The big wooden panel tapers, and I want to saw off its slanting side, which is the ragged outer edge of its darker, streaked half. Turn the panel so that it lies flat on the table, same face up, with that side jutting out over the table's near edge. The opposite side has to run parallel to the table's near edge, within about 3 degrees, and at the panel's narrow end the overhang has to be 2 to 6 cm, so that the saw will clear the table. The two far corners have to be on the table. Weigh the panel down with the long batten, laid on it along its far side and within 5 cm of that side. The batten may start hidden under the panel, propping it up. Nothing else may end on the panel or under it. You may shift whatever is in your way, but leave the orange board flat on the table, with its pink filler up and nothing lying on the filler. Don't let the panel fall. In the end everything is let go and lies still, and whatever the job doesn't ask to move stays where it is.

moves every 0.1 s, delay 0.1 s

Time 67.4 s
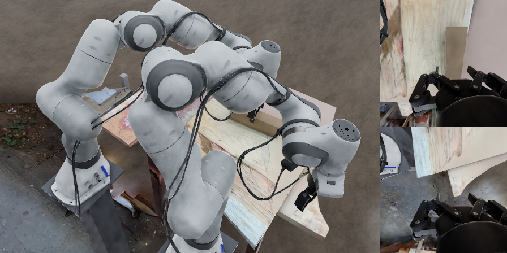C549 R593749386500600501578500563088e488627396 L569771495500600500552500585088e461656481

L502506501500500500460
L502501501500500500460
L501500501500500500460
L501501501500500500460
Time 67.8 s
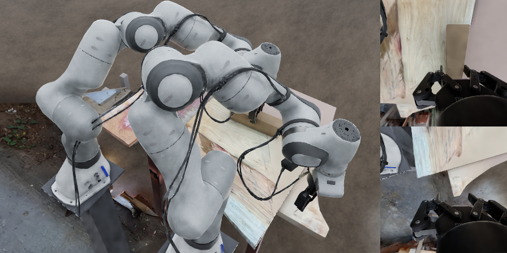C549 R593749386500600501578500563088e488627396 L570773496500600500552500586056e461657482

L501501501500500500460
L500501500500500501460
L500501500500500501460
L500498500500500500460
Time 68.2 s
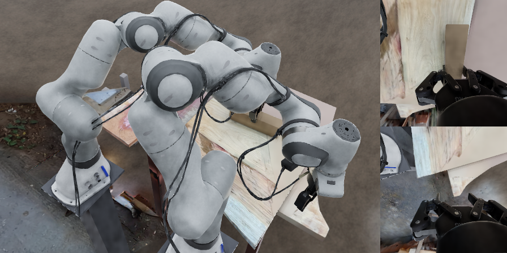C549 R593749386500600501578500563088e488627396 L570772496500600500552500586051e462657481

L500494500
L502493501500503500490
L503492503500505500490
L504495504500505500490
